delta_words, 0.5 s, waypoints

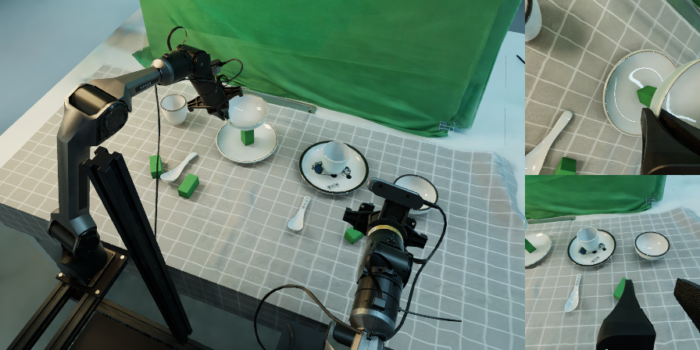R 235 656 430, 27 58 77, 93 6 -37, 48. L -100 755 812, 25 94 22, 95 -28 11, 6. Camera 875, 0 78 62, 100 0 0

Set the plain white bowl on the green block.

R right 0 tipaway 0 open 1 L down 14 near 3 tipnear 1 cw 1 tipleft 1 close 6
